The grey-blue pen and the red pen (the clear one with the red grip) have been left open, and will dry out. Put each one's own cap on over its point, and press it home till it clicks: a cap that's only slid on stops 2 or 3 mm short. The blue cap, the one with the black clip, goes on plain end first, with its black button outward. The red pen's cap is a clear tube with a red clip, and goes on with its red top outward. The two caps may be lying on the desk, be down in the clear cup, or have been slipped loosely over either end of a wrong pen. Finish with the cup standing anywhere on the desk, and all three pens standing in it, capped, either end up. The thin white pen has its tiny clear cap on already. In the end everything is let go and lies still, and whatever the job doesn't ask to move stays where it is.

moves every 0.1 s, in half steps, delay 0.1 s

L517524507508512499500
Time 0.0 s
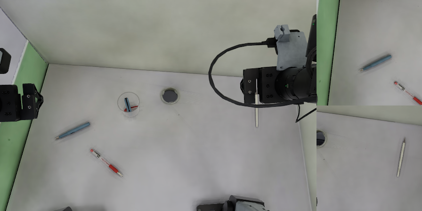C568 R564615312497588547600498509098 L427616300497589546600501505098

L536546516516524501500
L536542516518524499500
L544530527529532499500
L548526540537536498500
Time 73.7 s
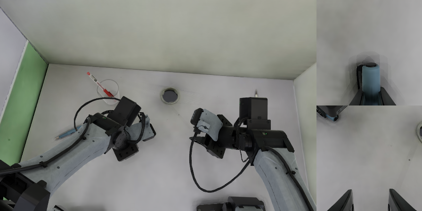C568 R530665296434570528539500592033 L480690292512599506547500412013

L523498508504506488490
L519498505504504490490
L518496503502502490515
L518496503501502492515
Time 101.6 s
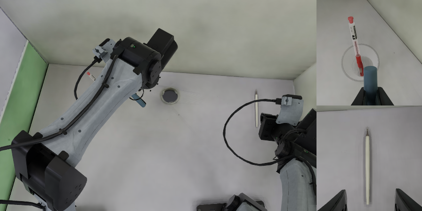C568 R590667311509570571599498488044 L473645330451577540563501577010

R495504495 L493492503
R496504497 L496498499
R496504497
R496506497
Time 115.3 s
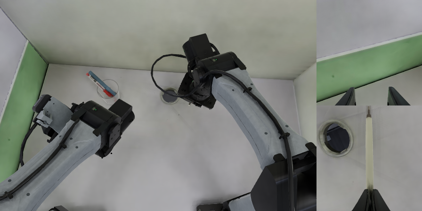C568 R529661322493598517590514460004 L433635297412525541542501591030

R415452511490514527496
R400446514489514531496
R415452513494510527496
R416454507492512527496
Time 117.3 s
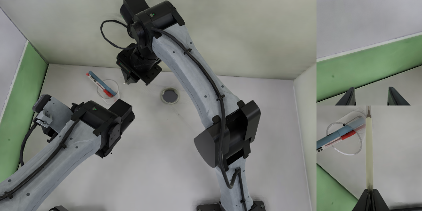C568 R484644327460591493575529440004 L433635297412525541542501591030

R461468502501502518496
R463468504501502516496
R469470505503502517496
R473474504504500515496
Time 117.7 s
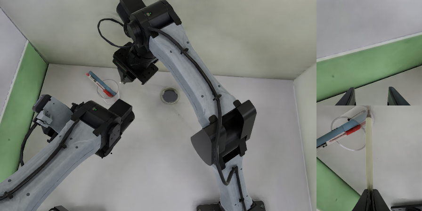C568 R481643327458590492574529439004 L433635297412525541542501591030

R477474502504500513496
R477474502504500513496
R477474504504500513496
R479478505504500513496
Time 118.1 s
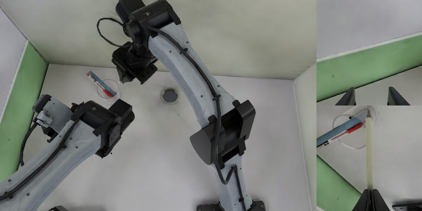C568 R480642327456590492573530439004 L433635297412525541542501591030

R485484506505500509496
R491492505503500507496
R495494503
R500496502
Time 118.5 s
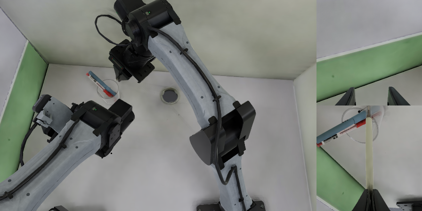C568 R478640327452588493572534439004 L433635297412525541542501591030

hold
hold
R504498499
R505498497
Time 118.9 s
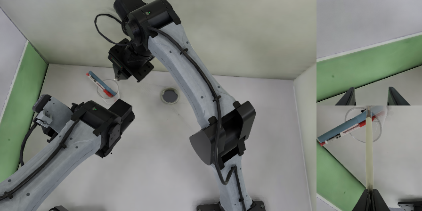C568 R478640328452587493571535439004 L433635297412525541542501591030

R505498497
R504498499
R502494500
R502490500
R502492500
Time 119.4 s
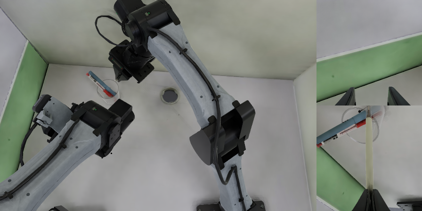C568 R478641327452588493572534439004 L433635297412525541542501591030

R490488496492506511496 L472490498
R481486495484510522496 L444482497
R479488495485510520496 L444484495
R475488494480512525496 L441482501497504506500
R470486497475514530496 L443486513493508507500
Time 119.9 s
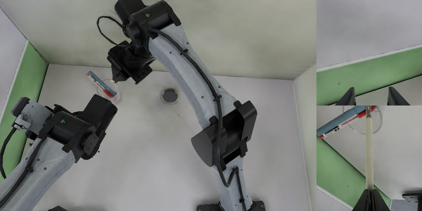C568 R475640326446584489568535435004 L425631295412527540540496591030

R476488498478512525496 L453492515491506509500
R472484500477514529496 L476492521495506505500
R468482499474514534496 L503502529493508503500
R466488495470516536496 L508514524494508501500
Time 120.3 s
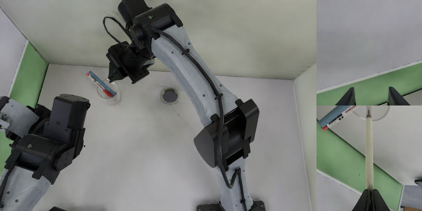C568 R472639325436575484559534427004 L417628294411524540540499591030

R465486501472516538496 L508518515494506499500
R471492503481512529496 L506518513
R477496506490508523496 L504518511
R484504510497504516496 L503516509
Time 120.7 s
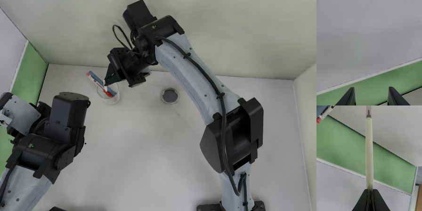C568 R469641323426564480549530418004 L418628296412525541542501591030

R491512507500502510496 L503512507
R493518507501500508496 L501506504
R495520505501500506496
R495528505501500506496
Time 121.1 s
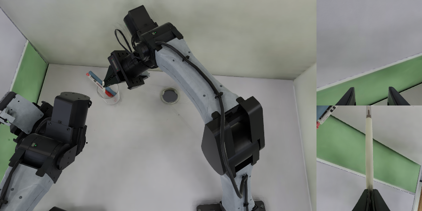C568 R468644324424561480547531417004 L418630297413526542544501590030

R497538504
R497556504
R497566506503500505496
R495558507505500507496
